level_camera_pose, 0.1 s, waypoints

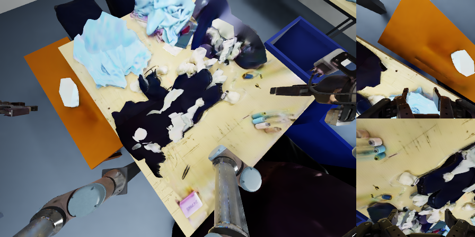R 418 329 199, -4 87 49, -100 1 -10, 88. L -637 443 153, 2 92 39, -96 -8 25, 50. Camera 1033, 5 97 23, 100 -5 0
R604582300496587549400501490088 L341611288502592539404492525050

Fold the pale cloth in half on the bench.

L317627293505594533415487551050
